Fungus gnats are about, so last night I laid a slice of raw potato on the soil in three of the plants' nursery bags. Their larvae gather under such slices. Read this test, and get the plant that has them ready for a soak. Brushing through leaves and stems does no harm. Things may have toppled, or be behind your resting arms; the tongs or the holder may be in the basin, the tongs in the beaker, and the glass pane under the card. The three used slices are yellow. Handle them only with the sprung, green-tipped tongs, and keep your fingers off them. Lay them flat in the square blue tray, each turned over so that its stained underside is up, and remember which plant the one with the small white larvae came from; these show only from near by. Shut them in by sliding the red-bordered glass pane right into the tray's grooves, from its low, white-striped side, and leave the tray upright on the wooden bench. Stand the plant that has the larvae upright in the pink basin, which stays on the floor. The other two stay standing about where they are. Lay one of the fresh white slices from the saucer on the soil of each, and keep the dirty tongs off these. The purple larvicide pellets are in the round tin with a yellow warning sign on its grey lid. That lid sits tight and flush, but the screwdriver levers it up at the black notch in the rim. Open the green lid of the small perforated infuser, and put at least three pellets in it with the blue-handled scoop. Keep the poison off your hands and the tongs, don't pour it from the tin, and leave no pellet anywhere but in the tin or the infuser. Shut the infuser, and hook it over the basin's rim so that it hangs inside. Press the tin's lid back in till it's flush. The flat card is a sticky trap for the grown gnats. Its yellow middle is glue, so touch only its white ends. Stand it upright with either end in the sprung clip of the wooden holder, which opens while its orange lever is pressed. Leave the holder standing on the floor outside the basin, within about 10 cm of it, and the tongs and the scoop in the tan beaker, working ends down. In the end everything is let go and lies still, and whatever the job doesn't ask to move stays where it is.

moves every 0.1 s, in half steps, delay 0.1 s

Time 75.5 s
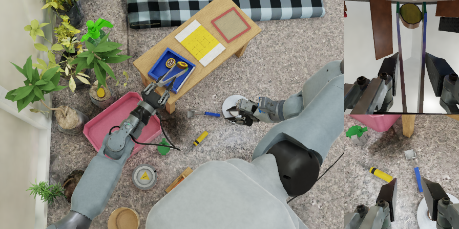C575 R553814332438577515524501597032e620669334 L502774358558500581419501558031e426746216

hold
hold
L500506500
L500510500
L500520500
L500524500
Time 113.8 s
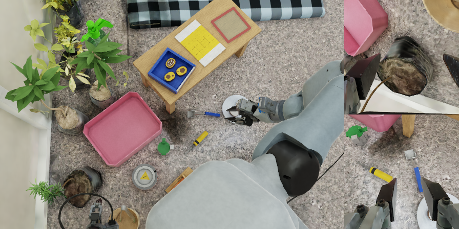C575 R553814332438577515524501597032e620669334 L437818247496587550497550413082e414692147

L479504513504468485514
L483506512503468484505
L480508512503468484500
L481506513504470485500
L478506511504468485500
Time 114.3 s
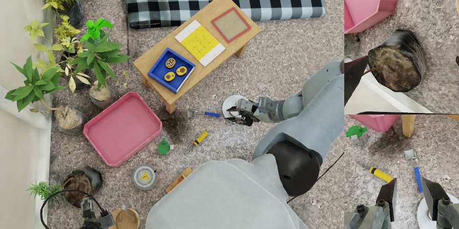C575 R553814332438577515524501597032e620669334 L432819250494586551529550418101e414695147

L481508510504468485500
L481508510504470485500
L481508510503470484500
L478508511503468484500
L480508512504468485500
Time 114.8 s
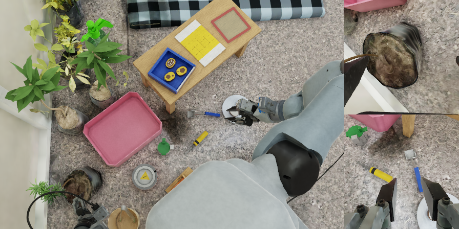C575 R553814332438577515524501597032e620669334 L428821253492585551557546432101e414698148

L480508512504468485500
L481508510506468484500
L478508511506468484500
L480510509504470483500
L480510512506470484500e512524495
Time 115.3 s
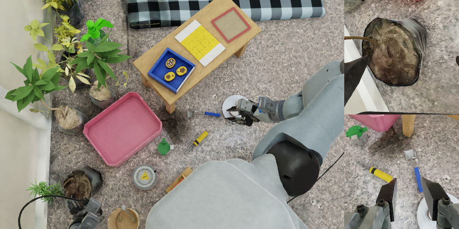C575 R553814332438577515524501597032e620669334 L424823255490585552580538454101e416701148

L480510512504468485500e515526494
L481510510506468484500
L480510512506470484500
L477512509506468484500
L480510512506468484500
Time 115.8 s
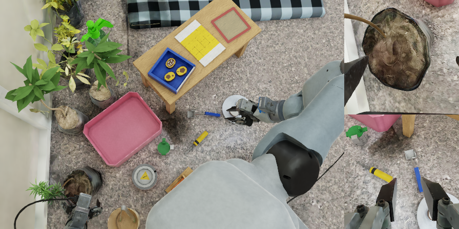C575 R553814332438577515524501597032e620669334 L420825258488584553595526480101e418707147

L481510510506470484500
L480510512506470484500
L480512509506470484500
L482510509506472487500
L485508506502480491500
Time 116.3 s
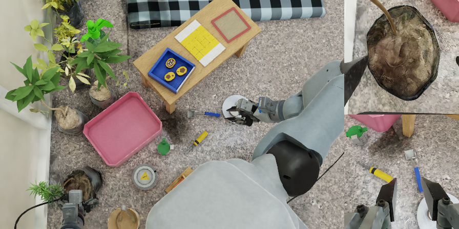C575 R553814332438577515524501597032e620669334 L415828261486583553599510510101e421712147

L488508505502484491500
L486508507505482491500
L485508506505480491500
L490508502502484491500
L492506504504488493500
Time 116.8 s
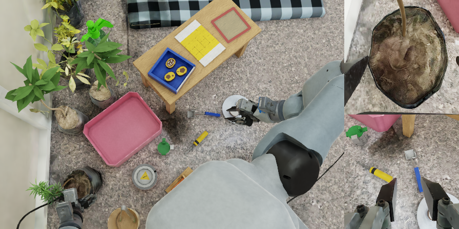C575 R553814332438577515524501597032e620669334 L413829263484583553597502525101e423716147

L493502502503492497500
L497502500
hold
hold
hold
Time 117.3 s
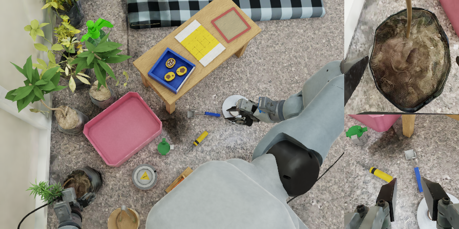C575 R553814332438577515524501597032e620669334 L412830263484583554596500528101e424717147

hold
L499508502
L500516503
L499516502
L500516503
L499518504
L499520504
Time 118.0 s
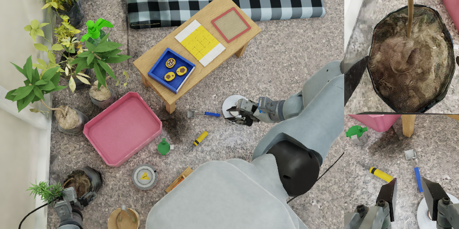C575 R553814332438577515524501597032e620669334 L412833264483583554596500529101e424720148

L497522503500502500500
L497522503
L499522502
L500520503
L501526498
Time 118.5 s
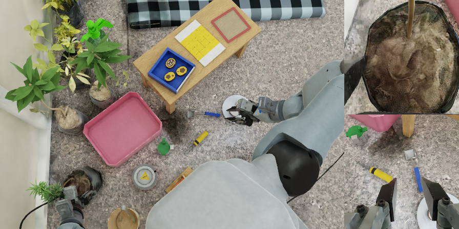C575 R553814332438577515524501597032e620669334 L411837266484582555596501528102e426724150

L501530496
L502530491
L503530490
L504532485
L500500500500500500500
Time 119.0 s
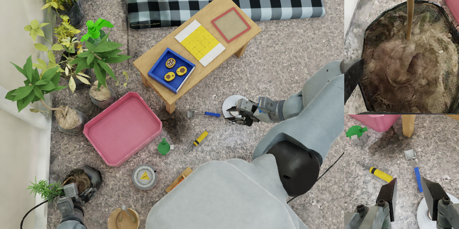C575 R553814332438577515524501597032e620669334 L411839269483581556596501528102e426726152

L500500500
hold
hold
hold
L501504498500500500460
L501504498500500500460
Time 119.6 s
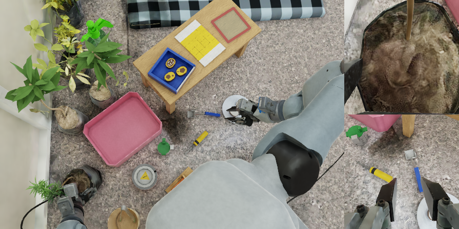C575 R553814332438577515524501597032e620669334 L411839269483581556596500528102e426726152

L501504498500500500460
L501504498500500500460
L501504496500500500460
L501504496498500499460
L501504496
